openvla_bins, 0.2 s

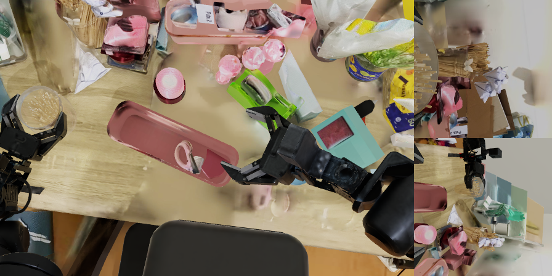R 46 -1 856, -82 -32 48, 44 -89 15, 93. L -345 -75 1050, 38 -91 16, 93 37 -6, 94. Camera 1160, 0 -17 -99

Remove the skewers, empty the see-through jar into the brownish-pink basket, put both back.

128 128 128 128 128 128 225 128 129 133 127 128 128 166
